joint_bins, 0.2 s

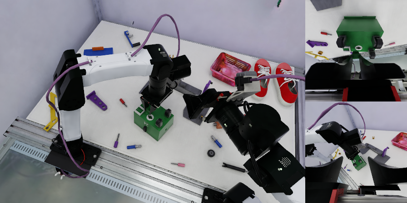R joints 50 39 47 -13 9 23, 192 -89 323, 74 67 -8, 59 -71 -38, 88. L joints -48 107 95 -79 -3 -27, 205 67 134, 4 4 -100, -36 -93 -5, 21. Camera -153 -67 800, 50 17 -85, 33 -94 1

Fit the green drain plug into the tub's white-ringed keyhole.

128 128 128 128 128 128 255 128 128 128 128 128 128 0
